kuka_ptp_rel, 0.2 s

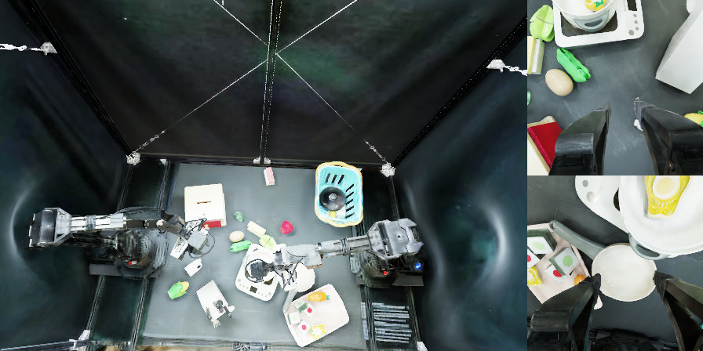R joints 8 10 7 6 75 -5, -76 -93 126, -9 -6 -99, 97 21 -10, 51. L joints 14 -35 52 -30 45 54, -6 195 156, -25 -56 -79, -91 42 -1, 24. Camera -232 29 1236, 44 -3 -90, 3 -100 5

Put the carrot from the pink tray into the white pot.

R: PTP_REL {A1 4.08, A2 -3.88, A3 5.63, A4 -2.73, A5 -2.11, A6 6.12}
R: GRIP(55.4)
L: GRIP(23.5)
